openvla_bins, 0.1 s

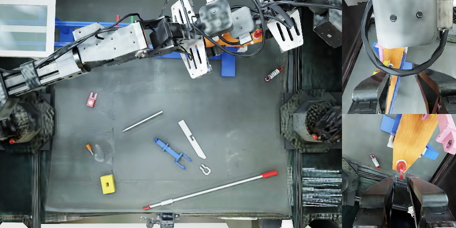R 221 -200 598, 0 2 100, -33 -94 2, 13. L 107 -166 557, 76 -20 62, 27 96 -2, 30. Camera 839, 0 -2 -100

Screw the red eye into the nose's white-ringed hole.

127 129 129 128 128 130 48 128 128 128 128 128 128 127
